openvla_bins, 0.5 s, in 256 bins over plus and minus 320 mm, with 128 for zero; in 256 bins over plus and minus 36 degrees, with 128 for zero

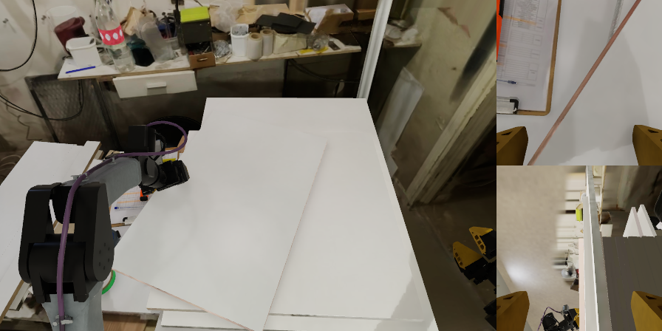R 524 176 749, -40 -69 60, 1 65 76, 68. L -220 40 869, 12 15 98, 94 -33 -6, 69. Camera 712, -1 -65 -76

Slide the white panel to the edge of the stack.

128 128 128 128 128 128 183 137 130 126 132 130 138 192
